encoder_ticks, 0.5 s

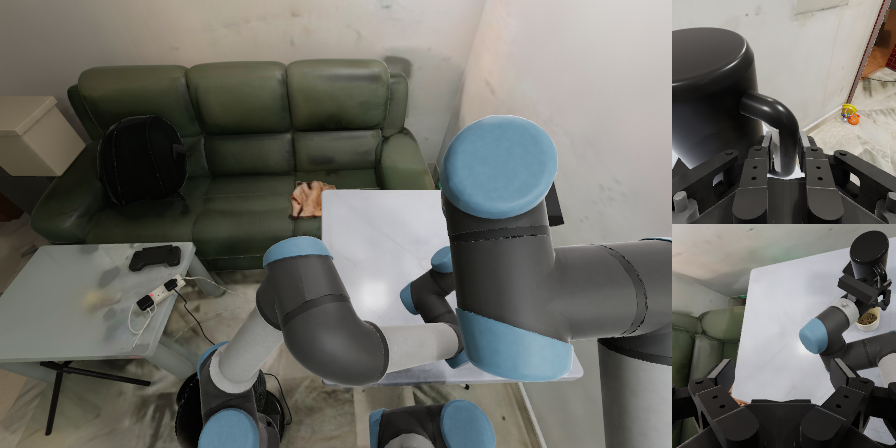R joints -177 -125 88 -83 -112 86, 266 -196 883, 49 -35 -80, -86 -10 -49, 85. L joints -251 -56 97 -172 -133 38, 195 -449 471, -50 -67 -55, -80 59 0, 21. Camera -43 27 1259, 62 -2 -78, -4 -100 0
30,622,3047,1100,778,3031,85,-812,1405,3156,93,535,2481,21

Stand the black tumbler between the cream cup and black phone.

30,622,3047,1100,778,3031,85,-810,1409,3161,80,530,2480,32
